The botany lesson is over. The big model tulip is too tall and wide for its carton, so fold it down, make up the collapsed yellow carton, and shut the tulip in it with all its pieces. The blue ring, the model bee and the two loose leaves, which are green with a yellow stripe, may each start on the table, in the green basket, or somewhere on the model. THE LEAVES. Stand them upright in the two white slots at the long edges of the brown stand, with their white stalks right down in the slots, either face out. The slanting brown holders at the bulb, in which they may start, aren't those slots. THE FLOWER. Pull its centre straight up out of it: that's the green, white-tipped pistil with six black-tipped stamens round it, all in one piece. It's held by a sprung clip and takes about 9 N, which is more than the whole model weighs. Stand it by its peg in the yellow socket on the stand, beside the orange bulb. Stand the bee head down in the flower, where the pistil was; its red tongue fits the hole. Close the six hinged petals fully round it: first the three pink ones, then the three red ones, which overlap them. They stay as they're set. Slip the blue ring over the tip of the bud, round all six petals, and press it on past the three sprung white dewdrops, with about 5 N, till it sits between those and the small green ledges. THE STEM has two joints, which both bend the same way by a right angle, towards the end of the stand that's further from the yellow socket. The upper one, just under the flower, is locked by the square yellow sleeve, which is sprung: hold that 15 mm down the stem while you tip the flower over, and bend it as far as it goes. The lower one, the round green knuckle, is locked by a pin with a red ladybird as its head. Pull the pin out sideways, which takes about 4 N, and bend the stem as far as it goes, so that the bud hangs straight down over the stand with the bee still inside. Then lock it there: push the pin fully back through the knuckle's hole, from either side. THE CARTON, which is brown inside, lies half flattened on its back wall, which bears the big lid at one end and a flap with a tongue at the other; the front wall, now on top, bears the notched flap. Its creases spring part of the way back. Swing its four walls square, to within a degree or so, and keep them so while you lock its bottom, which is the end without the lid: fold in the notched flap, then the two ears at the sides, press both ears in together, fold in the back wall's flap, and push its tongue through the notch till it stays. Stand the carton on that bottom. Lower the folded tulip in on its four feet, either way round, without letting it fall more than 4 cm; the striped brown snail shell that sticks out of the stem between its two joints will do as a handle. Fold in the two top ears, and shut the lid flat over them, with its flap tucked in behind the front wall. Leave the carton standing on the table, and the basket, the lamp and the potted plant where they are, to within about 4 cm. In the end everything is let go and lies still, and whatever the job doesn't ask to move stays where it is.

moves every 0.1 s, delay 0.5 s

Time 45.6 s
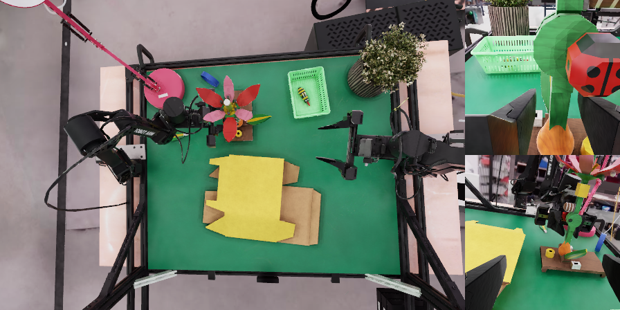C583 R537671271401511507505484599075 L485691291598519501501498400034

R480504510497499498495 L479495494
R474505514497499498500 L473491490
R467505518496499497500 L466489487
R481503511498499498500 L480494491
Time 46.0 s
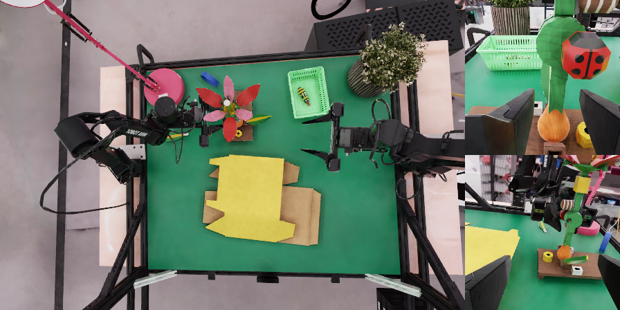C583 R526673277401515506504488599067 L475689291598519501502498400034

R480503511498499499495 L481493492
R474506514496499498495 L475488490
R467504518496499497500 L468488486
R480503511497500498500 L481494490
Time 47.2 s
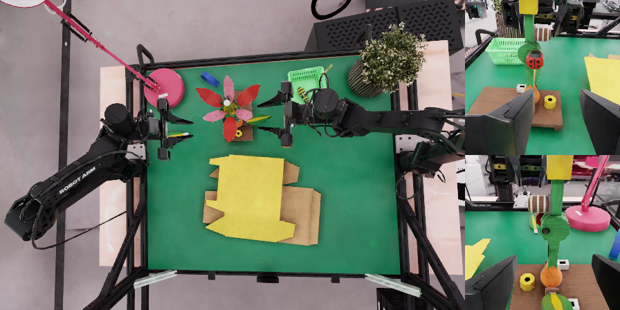C583 R497679292403524501501501600058 L452672281597523505506496400034

L498464498499494508500
L498464498499494508500
L498464498498493508500
L498465497498493508500
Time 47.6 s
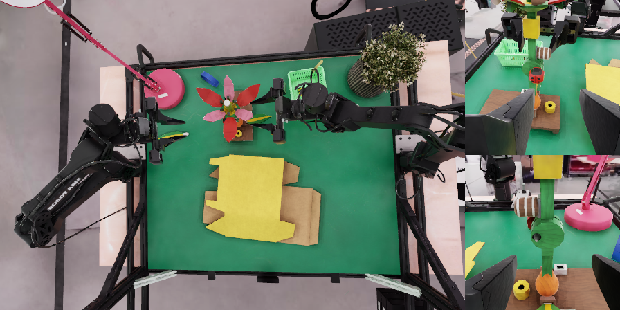C583 R495679293403525500500501600058 L451661280595531511513496401034

L498464498499493508500
L503465500499493508500
L508466503498493509500
L509470503498493508500
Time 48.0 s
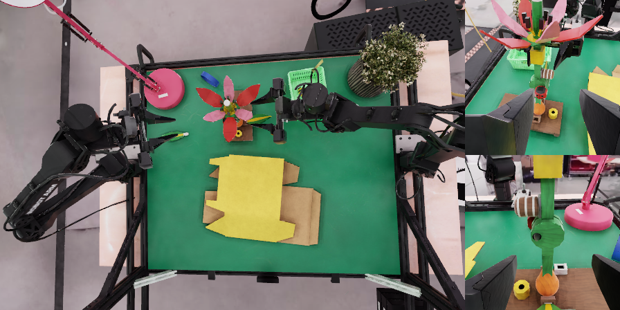C583 R495679292403525500500502600058 L450645279590540519521497402034

L518486507499496505500
L528502511
L531508513
L519505508
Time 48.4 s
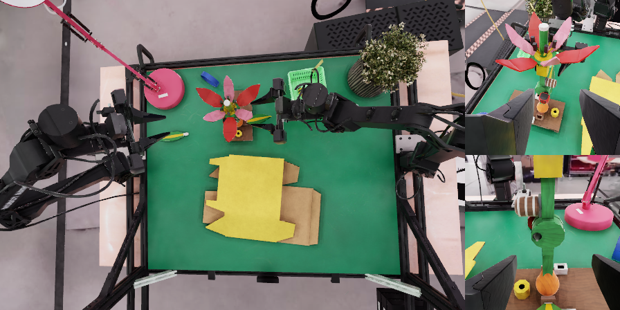C583 R495679292403525500500502600058 L452630279581552526532498405034

L515506507
L515506506
L515506506
L511506505
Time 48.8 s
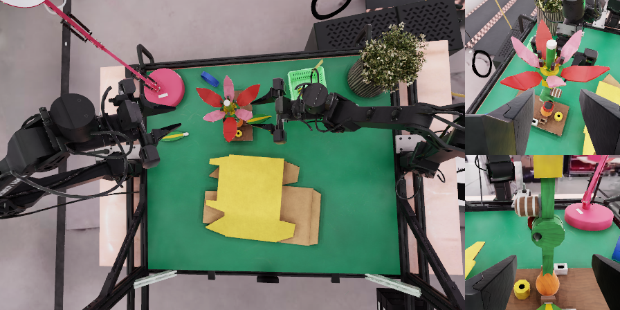C583 R495679292403525500500502600058 L462630283579556527534498406034

L509505504
L508504503
L506503503
L505503502
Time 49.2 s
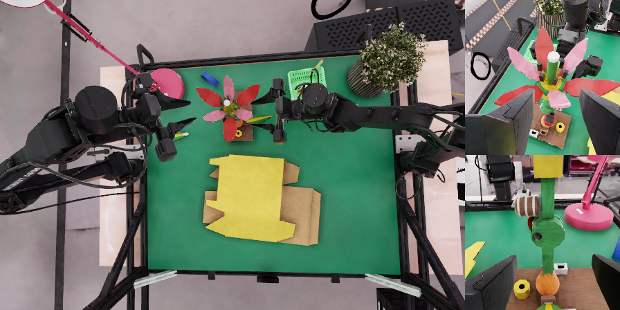C583 R495679292403525500500502600058 L467632286579555528534498406034

L504501502
L504502502
L504503502
L504502501
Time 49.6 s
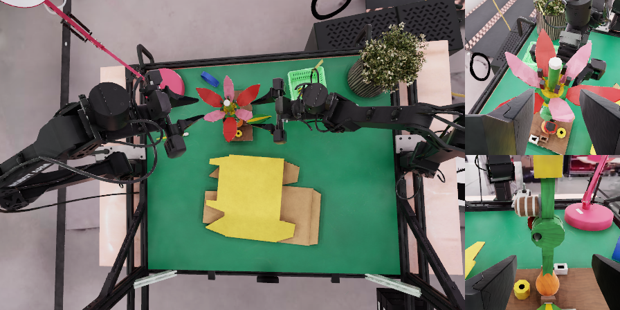C583 R495679292403525500500502600058 L470634287578556527534498406034

L502501501
hold
hold
hold
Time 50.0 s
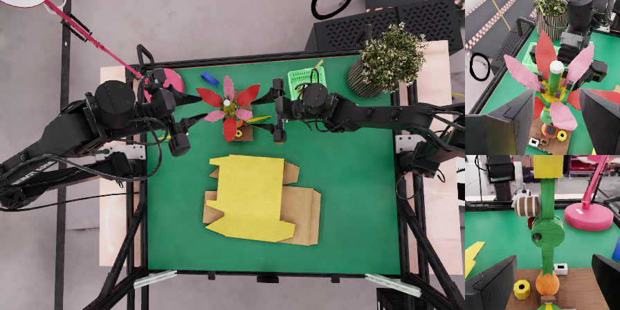C583 R495679292403525500500502600058 L472634288578556528534498406034

R488499498500499502500 L512509502500499501500
R475499497501498504500 L524516505501498502500
R477498497501499504500 L523517505
R479501498 L520515506
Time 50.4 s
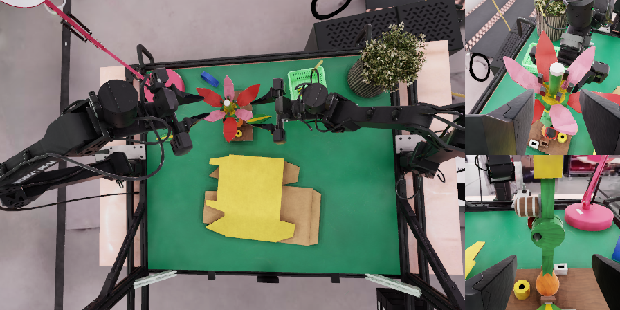C583 R495679292403525500500502600058 L473634288578556528534498406034

R477503501 L522514508
R482503501 L516512505
R490501501 L508507502
R497500500500500500460 L502502501500500500465
R499500500500500500460 L501501500500500500465
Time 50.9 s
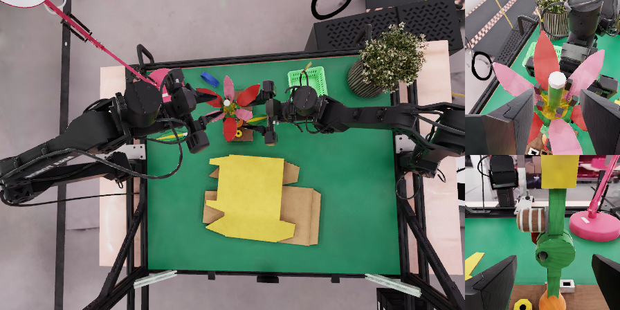C583 R487679291402521498498501600058 L481640290577557530536500407034

R500500501500500500460 L500502499500500500477
R500499500500500501466 L500501500500500500486
R500499500500500501466 L499501500500500501486
R500501500500500500466 L500501500500500501486
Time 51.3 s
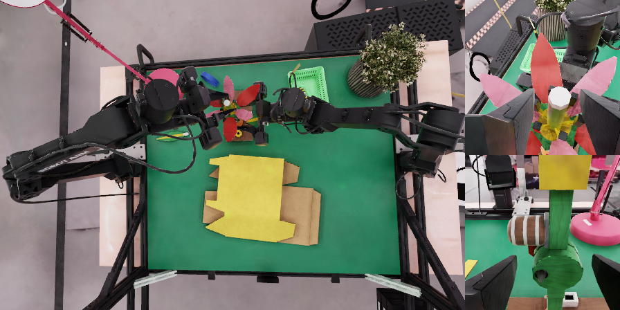C583 R482680291402522498498501600046 L486643292577557529536500407022

hold
hold
hold
hold
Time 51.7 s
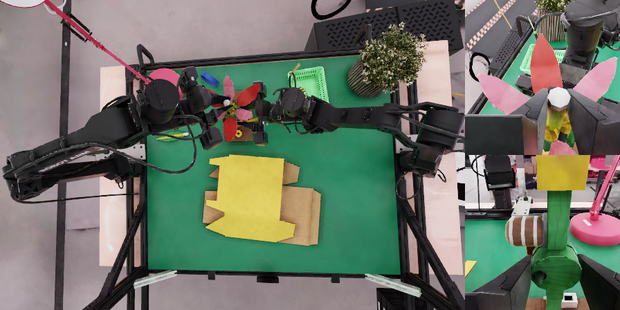C583 R482680291402521498498501600034 L486643292577557529536500407014

L500497500
L500491500
L499488500
L500486500
L500475500
R501502500 L500466500
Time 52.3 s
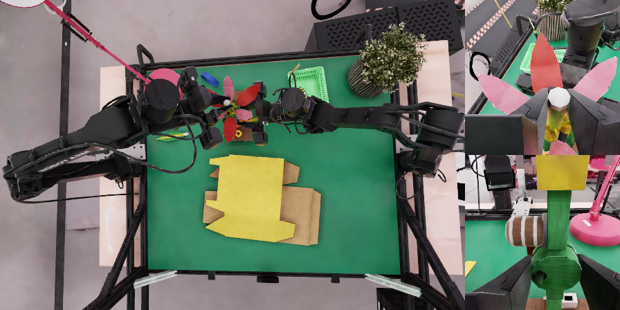C583 R482680291402521498498501600034 L486643292576557529536500407014

R501503500 L495460497
L491465494500499499490
L490471494
R500500500500500500514 L481484490500496500490
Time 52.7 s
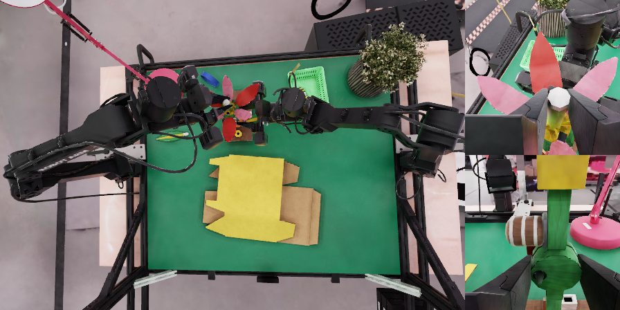C583 R481680291402520498498501600034 L485640292575559529536500407015

R500499500500500500512 L472497484500495500490
R500500499500500500511 L467501482500494500490
L480501489500497500490
R514497501499501499500 L479500488500496500490
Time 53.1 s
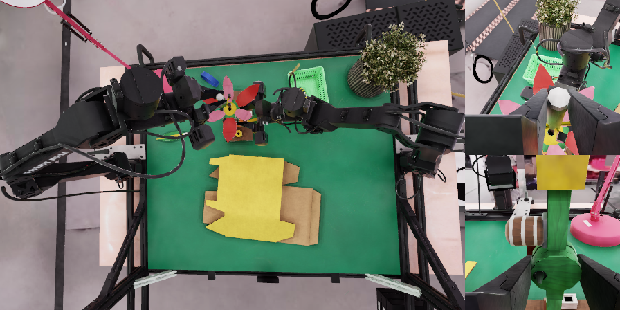C583 R482680291402521498498501600034 L483625290577557530537500407014

R528495501 L473501485499495499490
R534494501499501498500 L467501481499495499490
R521497501 L479501489500497500490
R514498502497504495500 L483510490500495500490
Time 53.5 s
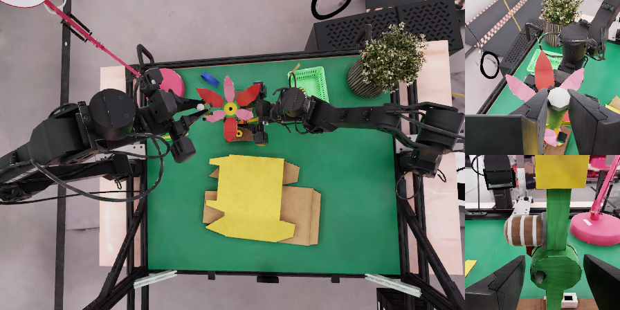C583 R483680291402522498498501600045 L472624284574557536543501410014

R513499504495506492500 L481520488500493500490
R514499506495507491500 L479523486499493500490
R512500505495506492500 L489527491500494499490
R512499505495507492500 L497533495500494499490
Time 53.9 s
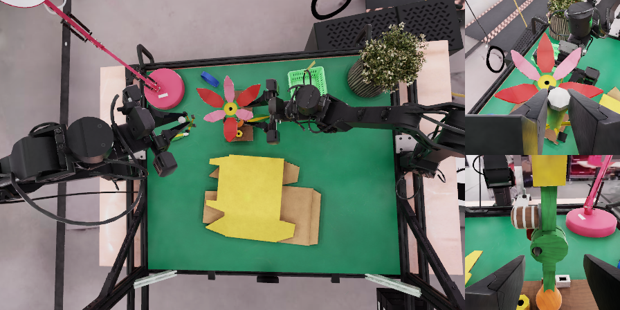C583 R493678292403524500501503600045 L462625278572557540548501412014

R512499506494507492500 L501537498500493500490
R507499504496505495500 L500522498499496500490
R507499503497504495495 L501523498500496500490
R509499504496505493495 L501529498500495499490
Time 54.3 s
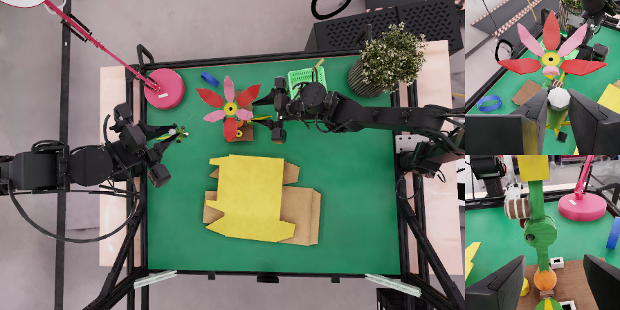C583 R498679294407536506510509599045 L457635273568557546556501417014

R512499506495507491500 L501538497500494500490
R508500504496505494500 L500523498499497500490
R507499504496504495500 L504522499500497500490
R509500504495505493500 L509528501500495499490
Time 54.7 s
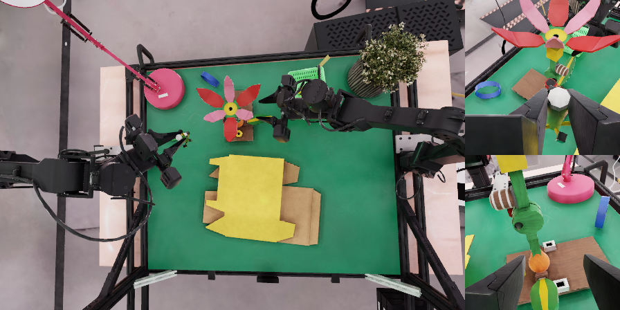C583 R501679295410543510517513598044 L457644273565557550560501420014

R512500505495507491500 L510537500500494500490
R508500504497505494500 L507522500499496499490
R507499504497504495500 L511519502500497500490
R509501505495506493500 L519523505500496500490
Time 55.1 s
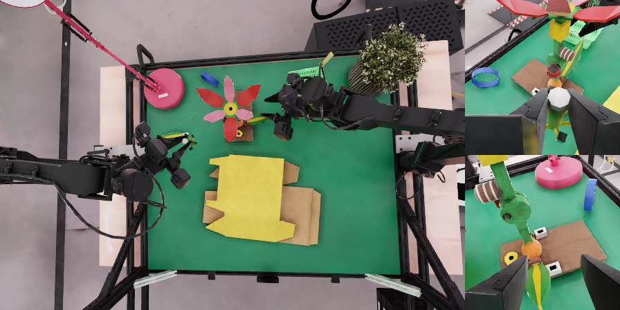C583 R505679297416553514526516595041 L457655272562557554565501424014

R512502504494507491500 L523529506500495500490
R508501504497505495500 L515518505500496499490
R507501503497504495495 L514517504499496500490
R510502504496505493495 L520522506499496500490
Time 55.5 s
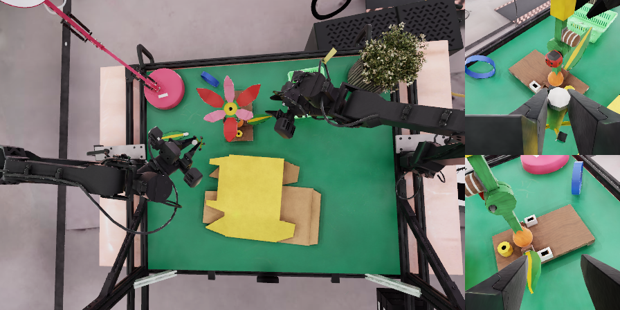C583 R508679299423562516534518592041 L461666272559556558570501429014

R512503505495506492500 L525527508499495499490
R508503505497505495500 L515516505500497499490
R510504504495506492500 L517512507
R514506505493508489500 L525512512500499500490
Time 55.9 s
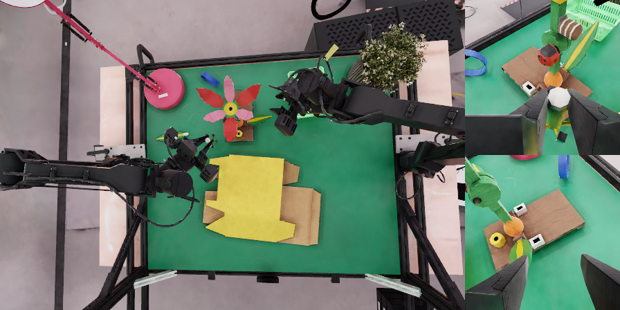C583 R512680300430570518542520589039 L468675275555557561574501433014

R511504505495506492500 L519509510
R511506505495507492500 L519507510
R514508507493509489500 L525508513
R518511508492510486500 L519505510
